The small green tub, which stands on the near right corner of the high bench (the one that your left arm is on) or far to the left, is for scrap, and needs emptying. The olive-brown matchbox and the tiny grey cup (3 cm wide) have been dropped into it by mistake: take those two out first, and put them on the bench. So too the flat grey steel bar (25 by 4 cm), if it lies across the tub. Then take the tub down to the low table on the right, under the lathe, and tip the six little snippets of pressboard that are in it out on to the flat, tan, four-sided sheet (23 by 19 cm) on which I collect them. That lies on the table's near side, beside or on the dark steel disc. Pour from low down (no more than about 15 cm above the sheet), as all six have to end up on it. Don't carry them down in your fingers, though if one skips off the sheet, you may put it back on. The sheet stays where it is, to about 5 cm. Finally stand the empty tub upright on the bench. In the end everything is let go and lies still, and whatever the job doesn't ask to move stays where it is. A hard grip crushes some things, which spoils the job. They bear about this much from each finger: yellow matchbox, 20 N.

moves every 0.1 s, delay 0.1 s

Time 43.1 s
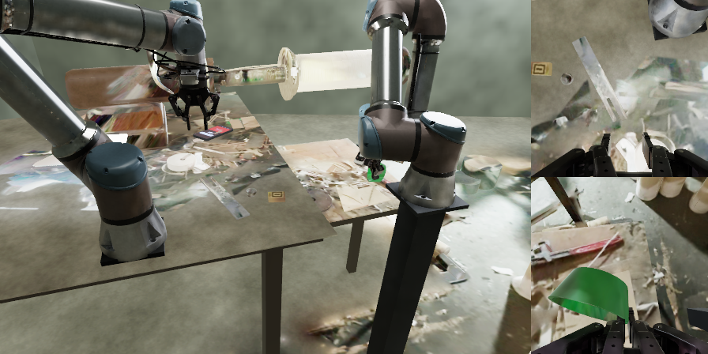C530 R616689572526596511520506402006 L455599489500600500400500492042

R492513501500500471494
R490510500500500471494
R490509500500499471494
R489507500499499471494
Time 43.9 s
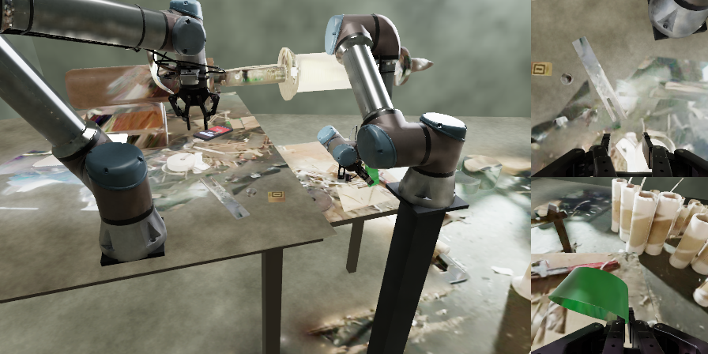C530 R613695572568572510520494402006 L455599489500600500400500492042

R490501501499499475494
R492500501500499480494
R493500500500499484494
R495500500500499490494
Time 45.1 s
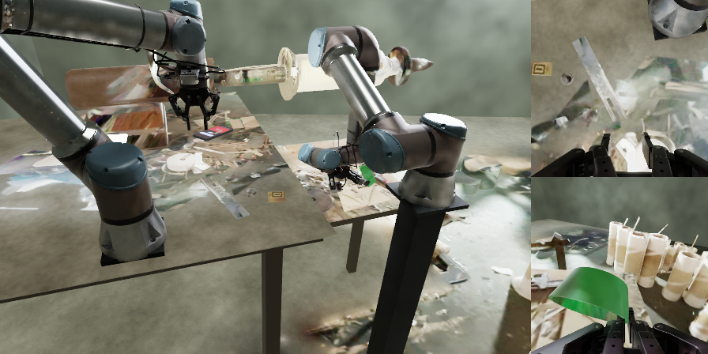C530 R610695572586551509518489402006 L455599489500600500400500492042

hold
R502500500500500503494
R503499500500500506494
R506497499500500516494
R509494500501500524494
R512490500502500535494
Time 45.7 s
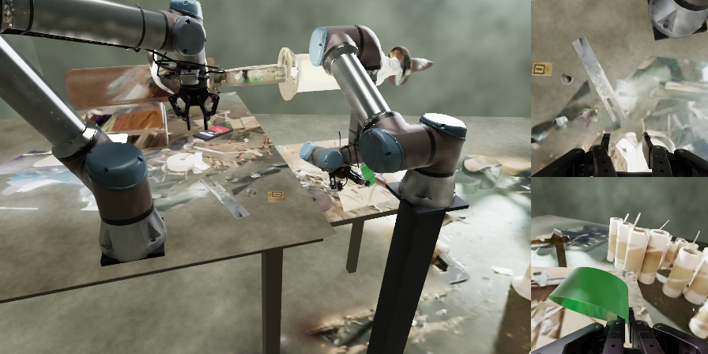C530 R610695572583555509518489402006 L455599489500600500400500492042

R514487501502500542494
R515481501503499548494
R515476502504499551494
R508469501504498550494
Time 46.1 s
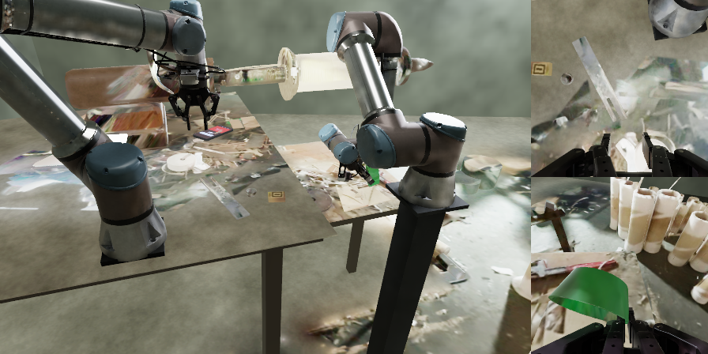C530 R613694571565576508519495402006 L455599489500600500400500492042

R500463501504498549494
R479458499503496544494
R460454496502494541494
R443453493501492537494
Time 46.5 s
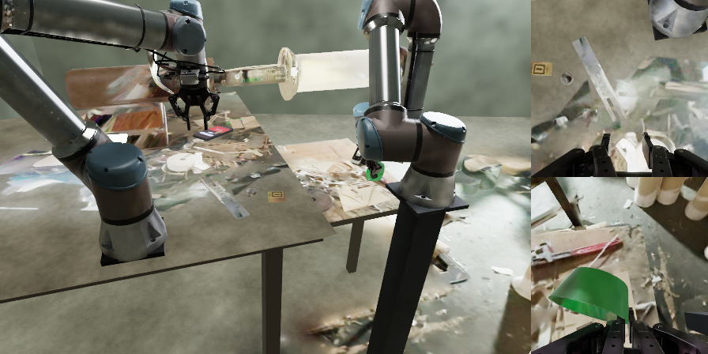C530 R613685571524597511521506402006 L455599489500600500400500492042

R432452491500491535494
R431454491500491531494
R433457491499492529494
R446465492499494523494
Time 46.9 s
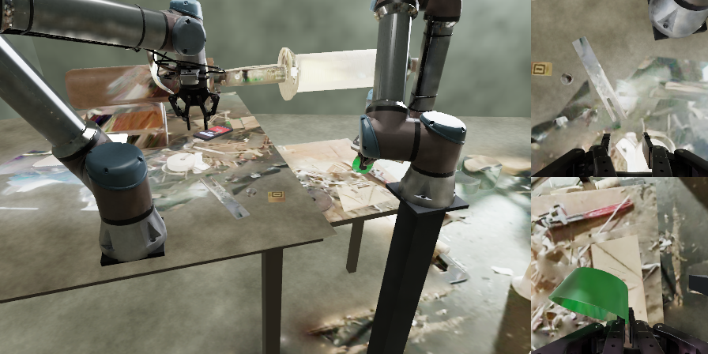C530 R599675569494599511525513404006 L455599489500600500400500492042

R458473494500495517494
R473482496500497511494
R484489498500498507494
R492494499500499504494
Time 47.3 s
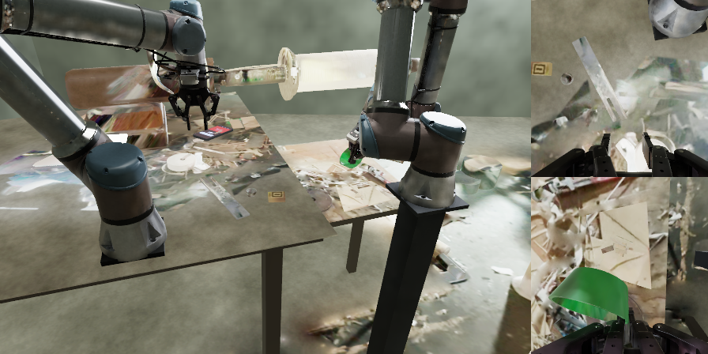C530 R588668568478597510527516405006 L455599489500600500400500492042

R496496499
R499498500
hold
hold
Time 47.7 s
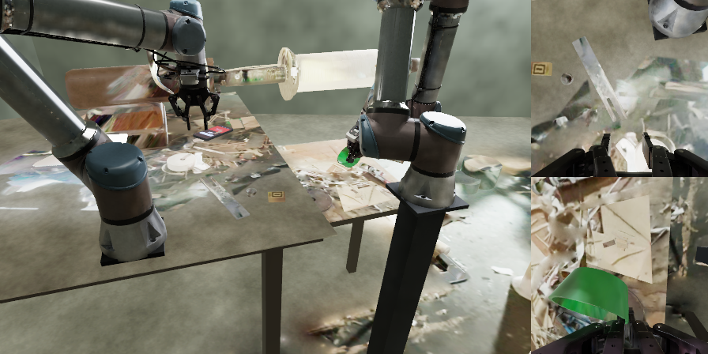C530 R586667567475596510527517405006 L455599489500600500400500492042

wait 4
R497497497500499500494
R494493495499498501494
R484483488498494504494
R474474482497491506494
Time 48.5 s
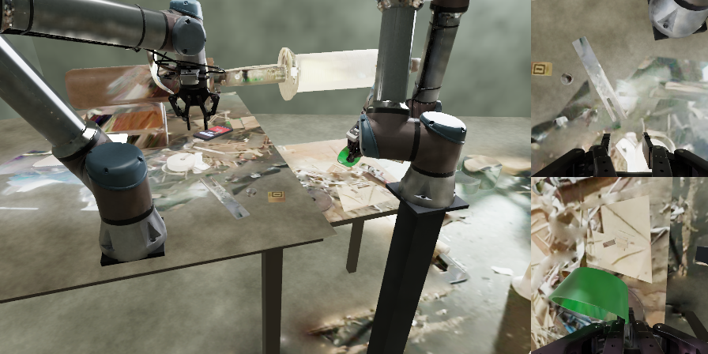C530 R586666567474596510527517405006 L455599489500600500400500492042

R461460472496486510494
R451448464495482513494
R442438457494479515494
R436432453494477516494
